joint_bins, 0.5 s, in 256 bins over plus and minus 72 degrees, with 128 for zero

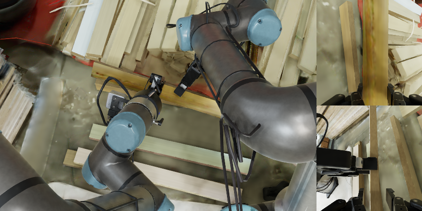R joints -95 -103 -112 -87 129 -243, 394 -174 148, -35 66 -66, 58 -41 -71, 42. L joints 29 -86 148 -193 -72 71, 410 -117 138, 58 -40 -71, 58 -41 70, 43. Camera -106 28 1263, 39 -11 -92, -27 -96 0

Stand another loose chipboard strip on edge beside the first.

128 128 128 128 128 128 0 127 127 128 128 129 128 179
